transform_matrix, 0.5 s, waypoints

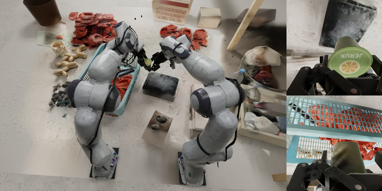R 592 23 324, -1 69 -72, -100 1 2, 88. L 600 43 351, 0 -47 -88, 100 0 0, 79. Camera -199 13 1167, 53 4 -85, 6 -100 -1
right matrix: -0.018 -1.000 -0.009 0.592 -0.724 0.007 0.690 0.023 -0.690 0.019 -0.724 0.324; gripper: 0.088
left matrix: -0.002 1.000 -0.002 0.600 0.883 0.001 -0.468 0.043 -0.468 -0.003 -0.883 0.351; gripper: 0.079

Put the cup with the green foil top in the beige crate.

right matrix: -0.008 -1.000 0.005 0.599 -0.722 0.009 0.691 0.029 -0.691 0.003 -0.722 0.320; gripper: 0.048
left matrix: -0.002 1.000 -0.002 0.601 0.883 0.000 -0.468 0.043 -0.468 -0.002 -0.883 0.350; gripper: 0.039
